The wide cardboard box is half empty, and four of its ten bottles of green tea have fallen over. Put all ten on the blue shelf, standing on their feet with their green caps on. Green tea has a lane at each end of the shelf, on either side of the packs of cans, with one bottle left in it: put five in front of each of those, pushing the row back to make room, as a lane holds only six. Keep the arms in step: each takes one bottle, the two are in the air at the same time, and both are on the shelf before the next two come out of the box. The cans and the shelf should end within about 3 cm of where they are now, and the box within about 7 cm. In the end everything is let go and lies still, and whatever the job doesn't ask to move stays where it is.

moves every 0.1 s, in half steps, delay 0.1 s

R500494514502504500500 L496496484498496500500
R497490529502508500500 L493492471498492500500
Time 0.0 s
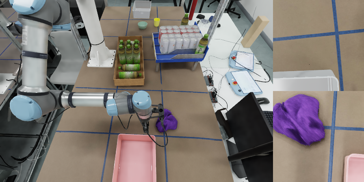C555 R509703333510599507501507400087 L543698742498600507483507402088

R495478559504516502495 L484482435496484498495
R492468588508522503495 L477474406494476499495
R490456622510532503490 L469462369492466497490
R487446650513538505490 L461454337488460497491
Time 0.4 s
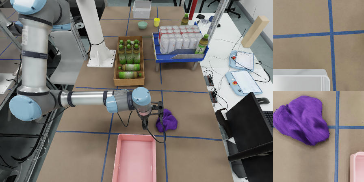C555 R508701339510599508495509401085 L541696735498600506489505401085

R486438673515544504489 L456446316486454498490
R485432685517548506490 L450442300486450498490
R484430693517550506489 L450440294484448500490
R483428697517552508491 L447440291484446500490
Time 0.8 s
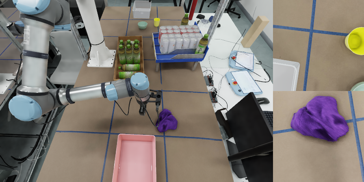C555 R507694358510599512478514404076 L537690715499600500507500400076

R483430699517552508490 L447442289484446502491
R481434702517552510491 L447446287484446502491
R484440703517552510491 L445450285484446504492
R484446703517552510493 L446454283484446504493
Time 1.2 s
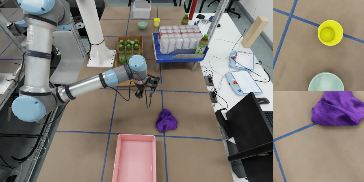C555 R505686381510598517457520412066 L531683689500600493529494405066

R484454703518552512493 L446462281483446506494
R484460705518552512494 L446468279483446506494
R482470706518552512495 L446476279483446506500
R482476707518552512500 L446482277483446508500
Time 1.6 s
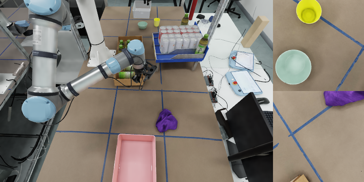C555 R504680405510597522438523425060 L524679664500599487550489414060

R482484707518552514500 L444490277483444508500
R482490709518552514500 L444496277483444510500
R482498707518552514500 L444502277483446510500
R482502704518550514500 L444508277481446510500
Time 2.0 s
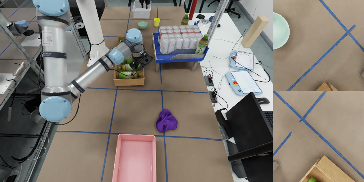C555 R502678430509596526422523442057 L518677637501598480569485429058

R482508704518550516500 L444510277481446512500
R482510706518550516500 L446512277481446512500
R482512706518550518500 L446514277482446514500
R482512707518550518500 L446514277482446514500
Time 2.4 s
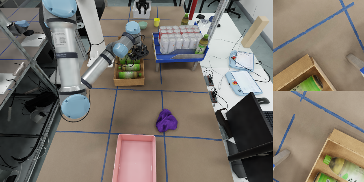C555 R500679454509595531410521462057 L512679611501596473584484448058

R482514707518550518500 L444516277482446516500
R482514707518550520500 L444518279482446516500
R482514707518550520500 L444516277480448518500
R482514707519550522500 L446516277480448518500
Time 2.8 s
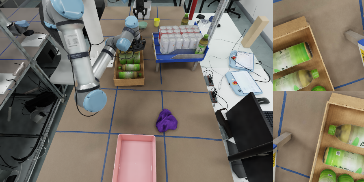C555 R498681478509593536403516483057 L506681584502594467594487469058

R483514699518548520500 L447516285482450520500
R482514693516546520500 L450514292482452520500
R484512671514540518500 L454512316484458518500
R486510653514536516500 L459512338486462516500
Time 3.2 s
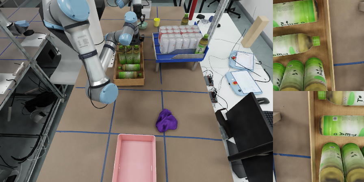C555 R496683502509591540400508504057 L500683559503592460599493490058

R488508620510528513500 L467508371489472513500
R491504594509522511500 L474506400491478509500
R494502565507514507500 L482504430493484507500
R495502547505510505500 L488502451495490505500
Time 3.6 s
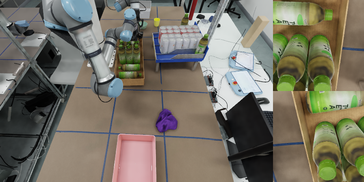C555 R495684517509590543401502517057 L496684542503590456600499504058

R497500529502506504500 L492502469496494502500
R498500518 L496500482
R499500510 L497500490
R499500506 L497500494
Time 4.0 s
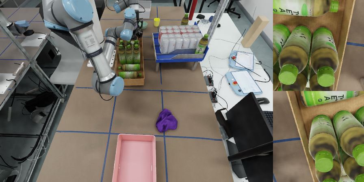C555 R495685522509589544402500520057 L495685538503589455600500507058

L498500496
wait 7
R502520496 L504520498
R503542494 L504542496
R505570491 L505570491
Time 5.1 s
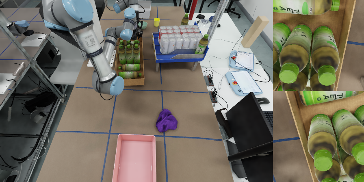C555 R495685522509589544402500521057 L494685537503589454600500507058

R507594487 L505594491
R505604489 L505604493
R505608491 L504608496
R503594494 L502596500
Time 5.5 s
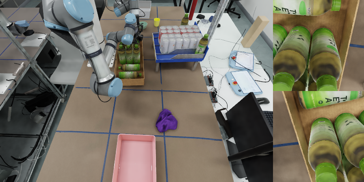C555 R495695521509589544402500521057 L495694536503589454600500507058

R502580496 L500582502
R500556496500500500460 L500556502502500500460
R500536496500500500460 L500536502502500500460
R500520496500500500460 L500520502502500500460
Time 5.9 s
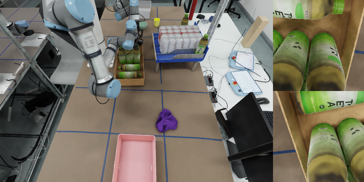C555 R496704521509589544402500520057 L495704536503589454600500507058

R500510498 L500512502
R500506498500500500460 L498508502500500500460
R500506496500500500460 L498506504500500502460
R500506496500500500460 L498506504500500502460
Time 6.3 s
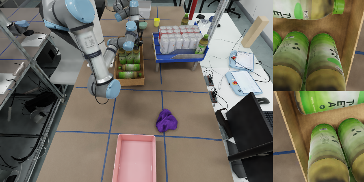C555 R496705521509589545402500520044 L495705535503589454600500507043

R500506496 L498506504
R500506496 L499506506
R500506496 L499506506
R500506496 L499506506
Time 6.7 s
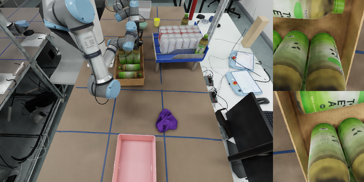C555 R496705521509589545402500520044 L495705535503589454600500507043

R500506496 L499506506
R499506494 L499506506
R499506494 L498506504
R499506494 L498506504
R499488494 L499488506
R501470494 L501470506
R503434492 L503434510
R507398491 L507396507
R516358486500508500490 L517356524500492498490
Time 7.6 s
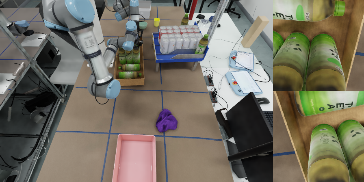C555 R495703520509589544402499521044 L495703536502589455600501507043

R524336477498516500490 L523334542502484500490
R536332462498530500490 L534332581502470500490
R546336448498544500490 L542340614502456500490
R557350437498556500490 L549354641502444500490
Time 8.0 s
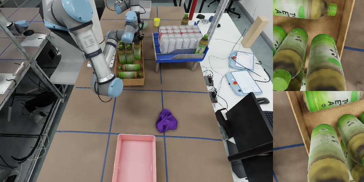C555 R498686518511590543404499526044 L498686541505590456599501513043

R564362428500564498490 L555366661502436500490
R583376422500568498490 L576380664500432498490
R599388418502570496490 L594392664498430498490
R618414422504562496490 L615416638498436496490
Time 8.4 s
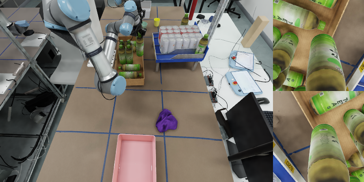C555 R506670510521590538413500549044 L505670558516590459593500537043

R630434426504554496490 L632438611496444496490
R628456437504544498490 L628460580496456496490
R622474445504534498490 L623476556496464498490
R598482460504524498490 L599486537498474498490
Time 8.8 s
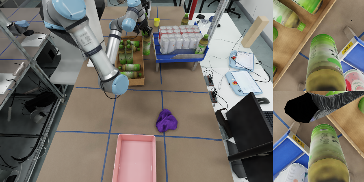C555 R520662501531589533427500569044 L519662572526589463581500558043

R577488471504518498490 L579492525498482498490
R550490482502512498490 L552492514498488498490
R531492490502506498490 L531494508498494498490
R517494494 L517494504
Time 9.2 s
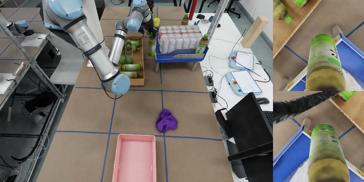C555 R530661497534589531433500575044 L530661576530589465576500565043

R510494497 L508494501
R506494499 L504494500
R504494500 L502494500
R502494500 L502494500
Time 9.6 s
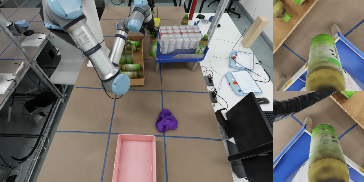C555 R532661497535589531434500575044 L531661576531589465575500566043

R502494500 L500496500
R502494500
R502494500
R502494500
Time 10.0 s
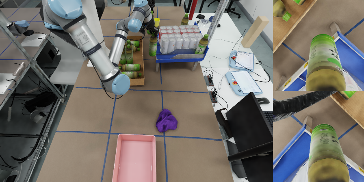C555 R532661496535589531434500575044 L531660576531588465575500566043

R500494500
R500494500
R500496500
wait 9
R518504500 L520502500500496502490
R536506498500500502490 L538504500500490502490
R574510495500504504490 L575508501500482502490
R606512496498506504490 L607508502500476502490
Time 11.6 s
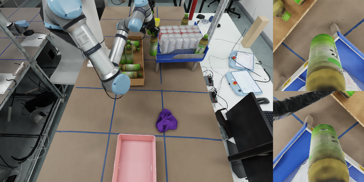C555 R533661496535588531434500575044 L533661576531589466574500567043

R646512495498514504490 L645508501500472502490
R677512495500520502490 L675506502500470502490
R697510497500524502490 L695506501500470502490
R709510496500528500490 L708504502500470500490
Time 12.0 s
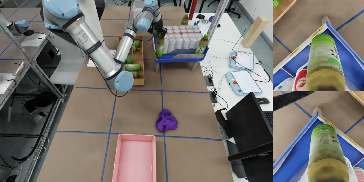C555 R549662496535589529437499578044 L548662576533589469567501574043

R701514497500528500490 L702510503500470500490
R691518496500530500490 L692514504500470500490
R663524497500526500490 L665520503500474500490
R641528498500524500490 L641524504500476500490
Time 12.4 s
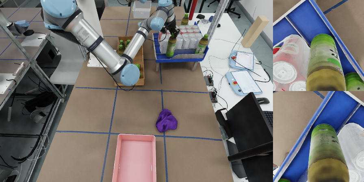C555 R573664496538589525447499585044 L572664577537589474557501582043

R606528498500516500490 L607522502500484500490
R580528499500508500490 L581522503500492498490
R552524498500498500490 L555518502500504498490
R534522498500488500490 L534518500500512498490
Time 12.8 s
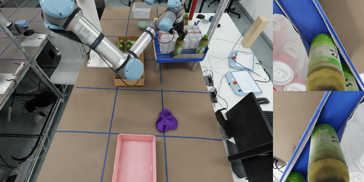C555 R587667496540589522453499588044 L586667577538589477551501586043

R518516500500488500514 L520510500500514500514
R510510499500490500512 L512506499500510500513
R506506499500494500512 L506504501500506500513
R504502500500498500512 L502504502500504500513
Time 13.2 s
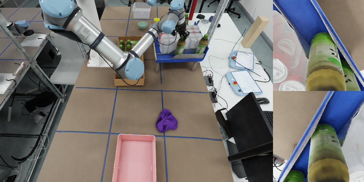C555 R590669496539589524449499586044 L589668577538589475555501584045

R504502498500498500511 L502502502500502500509
R502504498
R502504498 L500502504
R502504498 L500502504
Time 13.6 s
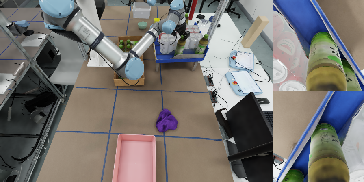C555 R590669496539589525448499585055 L589669576538589474556501583056

R502504498 L500502504
R502504498 L500502504
L500502504
hold
hold
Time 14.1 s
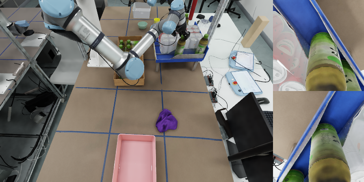C555 R590670496538589525448499585055 L589669577538589474556501583056

hold
R485484496 L489484507
R473470491 L477470513
R442448487 L446448516
R413434480498498500500 L419432517500502500500
R371452495498492502500 L380450494500508502500
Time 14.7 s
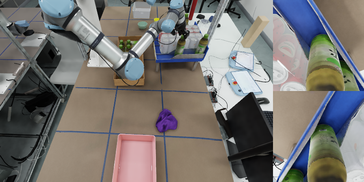C555 R587666495539589525448499585055 L586666578537589474556501583056

R336474511498486502500 L347472470502514502500
R310500530498480502500 L325498446502518502500
R292522544496478502500 L308518428502522502500
R285532551496476502500 L301528419502524502500
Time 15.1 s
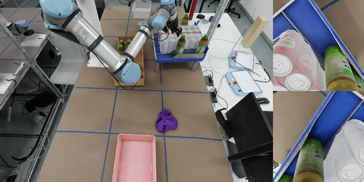C555 R570662496537589526444499583055 L570662576536589473560500580056

R283536554496474502500 L297532415502526504500
R283540554496470502500 L294538411502530504500
R285544553498466502500 L292540410504536504500
R287548553498460502500 L292546410502544504500
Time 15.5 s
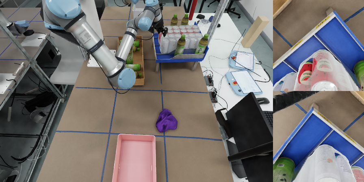C555 R545665503533590528435500576055 L546665566532590470568500573056

R289552553498454502500 L292548410502550502500
R293556552498448502500 L292554410502558502500
R295558552498442502500 L292556410500564502500
R300560550500438500500 L294558411500570500500
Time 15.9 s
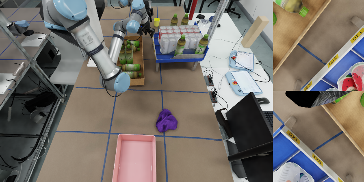C555 R520671510527590533422500563055 L522671555524591466581500558056

R304560549502436500500 L296560411498572500500
R318556545504440500500 L309556418496570498500
R332552542504444500500 L322552422494566499500
R357544535504452498500 L349544435494556499500
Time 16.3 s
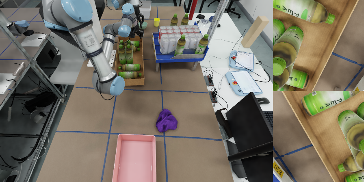C555 R497679516518590539409500542055 L498679544513591460594501533056

R381536530504460498500 L373536444494548499500
R410528523504470498500 L405526459494534499500
R435520516502478500500 L430518470496524498500
R457512509502486500500 L455510479498516498500
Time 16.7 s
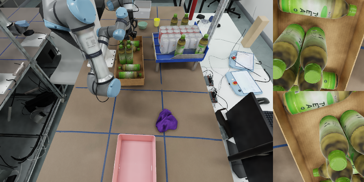C555 R482683520511589543403500525055 L482683538505590456599501513056

R474508505502492500500 L472506487498510498500
R484504502 L485502492
R492502501 L491500495
R494502501 L496500496
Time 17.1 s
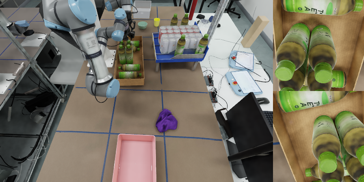C555 R479684520509589544402500521055 L478684536503589455600500508056

R496500498 L496498498
R496500498 L496498498
R496500498 L496498498
L498498498
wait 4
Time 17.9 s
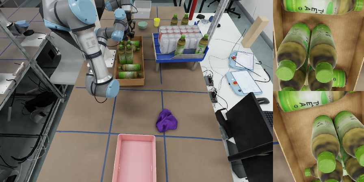C555 R478684520509589545402500520055 L478684536503589455600500507056

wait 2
R500522500 L498522498
R500544500 L500542498
R500572500 L500572498
R500596498 L502596500
R502606498 L502606502
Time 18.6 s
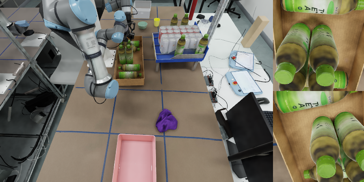C555 R478688520509589545402500520055 L478688535503589454600500507056

R502608498 L502610502
R502596498 L500598502
R500582498 L500584502
R500558498498500500460 L500560504500498502460
